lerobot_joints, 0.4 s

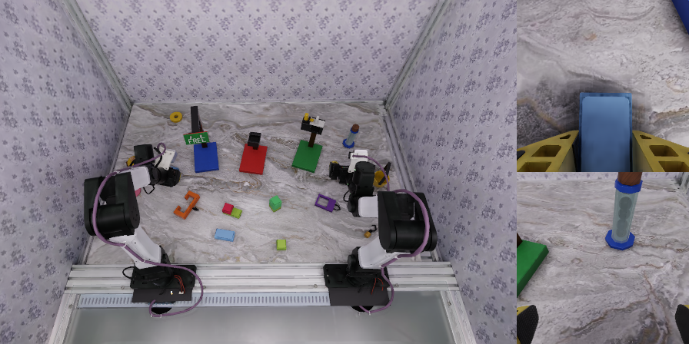R joints -3 88 21 41 2 -1, 379 -331 70, 89 -9 -45, -8 -100 4, 93. L joints 9 98 46 -9 14 22, 370 335 14, 50 -14 -85, -25 -97 1, 31. Camera -169 -1 957, 50 0 -86, 0 -100 -1
{"right_j1.pos": -3.0, "right_j2.pos": 88.2, "right_j3.pos": 20.6, "right_j4.pos": 41.3, "right_j5.pos": 2.3, "right_j6.pos": -0.9, "right_grip.pos": 100, "left_j1.pos": 8.9, "left_j2.pos": 97.6, "left_j3.pos": 45.8, "left_j4.pos": -9.1, "left_j5.pos": 14.1, "left_j6.pos": 21.6, "left_grip.pos": 34}

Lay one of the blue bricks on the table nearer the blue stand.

{"right_j1.pos": -3.0, "right_j2.pos": 88.2, "right_j3.pos": 20.6, "right_j4.pos": 41.3, "right_j5.pos": 2.3, "right_j6.pos": -0.9, "right_grip.pos": 100, "left_j1.pos": 9.4, "left_j2.pos": 98.0, "left_j3.pos": 45.9, "left_j4.pos": -7.9, "left_j5.pos": 13.4, "left_j6.pos": 20.9, "left_grip.pos": 21}
